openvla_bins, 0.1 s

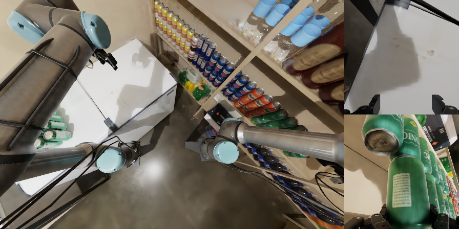R 882 202 585, -9 -68 73, -100 9 -5, 63. L -357 -280 554, -3 26 97, -89 -44 9, 79. Camera 757, 2 -26 -97

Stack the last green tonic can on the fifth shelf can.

128 128 128 128 128 128 67 128 128 128 128 128 128 233
